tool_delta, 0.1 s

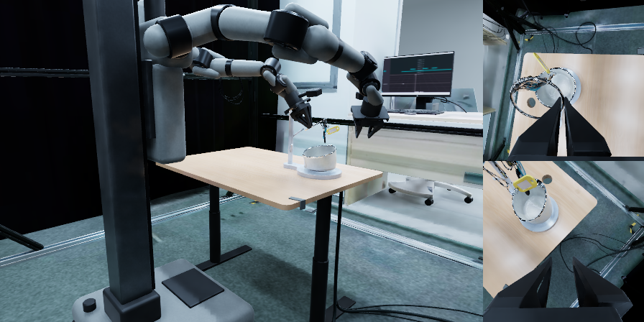R 393 136 1045, 3 85 53, 100 0 -6, 35. L 251 123 1204, 52 84 -19, -64 23 -73, 6. Camera 316, 0 21 98, 100 0 0

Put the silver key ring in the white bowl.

R500500500500500500501 L493504513500500500494
